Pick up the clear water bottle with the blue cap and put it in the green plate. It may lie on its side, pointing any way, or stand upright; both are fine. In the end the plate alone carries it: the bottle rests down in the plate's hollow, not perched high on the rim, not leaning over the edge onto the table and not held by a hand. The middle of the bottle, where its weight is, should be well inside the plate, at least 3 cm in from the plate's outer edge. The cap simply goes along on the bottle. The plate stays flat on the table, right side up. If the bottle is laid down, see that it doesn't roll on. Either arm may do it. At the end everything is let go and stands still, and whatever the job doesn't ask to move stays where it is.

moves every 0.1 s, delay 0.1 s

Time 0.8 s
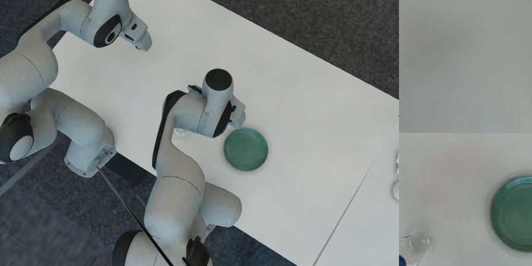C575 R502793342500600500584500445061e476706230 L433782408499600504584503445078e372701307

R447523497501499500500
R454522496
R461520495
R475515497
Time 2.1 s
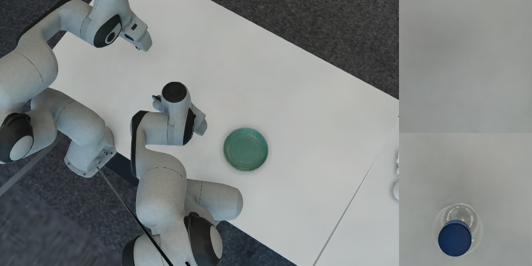C575 R479813342500600500584500446061e481701239 L433782408499600504584503445078e372701307

R498514505
R498521505
R500520506
R500511505
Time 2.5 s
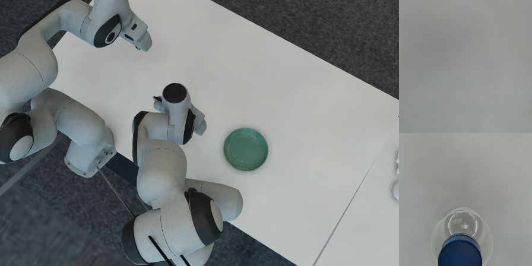C575 R478819344500600500584500446061e481697249 L433782408499600504584503445078e372701307

R499508503
R499508501
R500508501
R500508501
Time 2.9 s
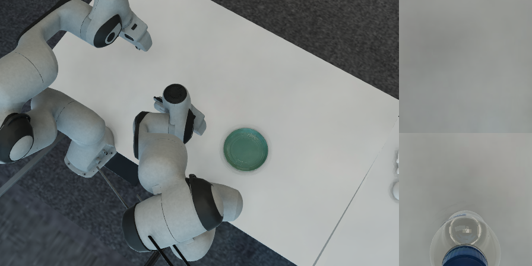C575 R478822345500600500584500446061e481696256 L433782408499600504584503445078e372701307

R500507501
R500508501e495499512
R501506501e495500508
R500503501
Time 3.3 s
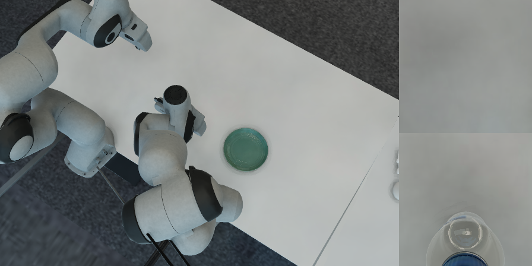C575 R478825345500600500584500446061e481695259 L433782408499600504584503445078e372701307

hold
hold
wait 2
R499500500499500500460
R500500500499500500460
